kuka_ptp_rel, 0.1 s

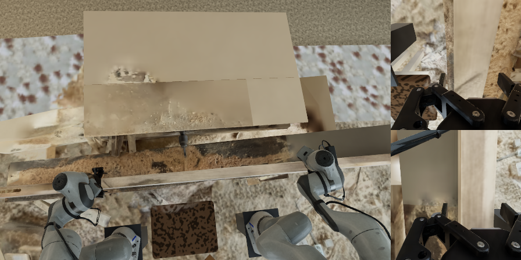R joints 26 -40 -69 -159 -68 127 -76, 290 -641 147, -1 -24 -97, -100 3 0, 88. L joints 9 -26 5 -168 -13 139 116, 311 425 152, 1 -19 -98, 100 -2 1, 87. Camera 222 -21 1489, 23 -3 -97, -11 -99 1

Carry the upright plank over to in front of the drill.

R: PTP_REL {A1 1.23, A2 -0.03, A3 -2.56, A4 1.92, A5 1.17, A6 -0.09, A7 -2.80}
L: PTP_REL {A1 0.99, A2 0.99, A3 0.95, A4 0.72, A5 1.01, A6 0.15, A7 1.49}
